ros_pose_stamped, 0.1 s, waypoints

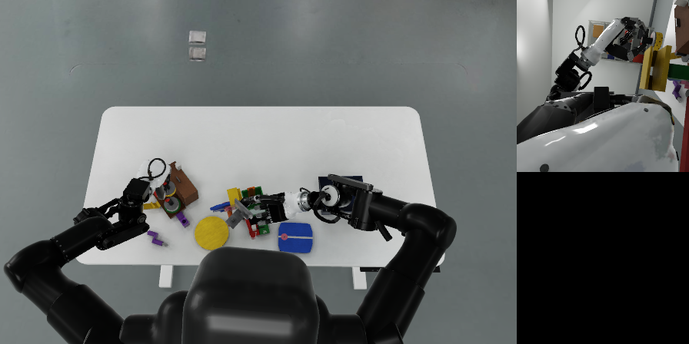R 356 10 224, 16 98 10, 12 8 -99, 15, tips -19 118 200, -20 161 220, -32 110 174, -53 115 167, -72 125 156. L 442 250 145, -4 -21 -98, 99 -13 -1, 14, tips 30 117 189, 33 168 199, 39 126 149, 60 131 142, 82 135 135. Camera 15 -40 1221, 40 1 -92, -2 -100 -2
right_pose: {position: {x: 0.3565, y: 0.0105, z: 0.2238}, orientation: {x: -0.670, y: 0.018, z: -0.100, w: 0.735}}
right_gripper: {position: 0.0147}
right_thumb: {thumb_x: -0.0193, thumb_y: 0.1182, thumb_z: 0.2000}
right_index: {index_x: -0.0203, index_y: 0.1607, index_z: 0.2196}
right_middle: {middle_x: -0.0316, middle_y: 0.1097, middle_z: 0.1741}
right_ring: {ring_x: -0.0529, ring_y: 0.1152, ring_z: 0.1671}
right_little: {little_x: -0.0720, little_y: 0.1250, little_z: 0.1564}
left_pose: {position: {x: 0.4417, y: 0.2501, z: 0.1446}, orientation: {x: 0.747, y: 0.656, z: -0.083, w: 0.068}}
left_gripper: {position: 0.0136}
left_thumb: {thumb_x: 0.0302, thumb_y: 0.1168, thumb_z: 0.1895}
left_index: {index_x: 0.0328, index_y: 0.1683, index_z: 0.1991}
left_middle: {middle_x: 0.0387, middle_y: 0.1263, middle_z: 0.1485}
left_ring: {ring_x: 0.0603, ring_y: 0.1307, ring_z: 0.1418}
left_little: {little_x: 0.0815, little_y: 0.1345, little_z: 0.1354}

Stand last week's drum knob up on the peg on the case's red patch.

right_pose: {position: {x: 0.3557, y: 0.0108, z: 0.2237}, orientation: {x: -0.669, y: 0.017, z: -0.098, w: 0.737}}
right_gripper: {position: 0.0000}
right_thumb: {thumb_x: -0.0192, thumb_y: 0.1180, thumb_z: 0.2001}
right_index: {index_x: -0.0204, index_y: 0.1606, index_z: 0.2196}
right_middle: {middle_x: -0.0316, middle_y: 0.1097, middle_z: 0.1740}
left_pose: {position: {x: 0.4474, y: 0.2586, z: 0.1345}, orientation: {x: 0.726, y: 0.678, z: -0.085, w: 0.073}}
left_gripper: {position: 0.0000}
left_thumb: {thumb_x: 0.0302, thumb_y: 0.1166, thumb_z: 0.1895}
left_index: {index_x: 0.0328, index_y: 0.1684, index_z: 0.1991}
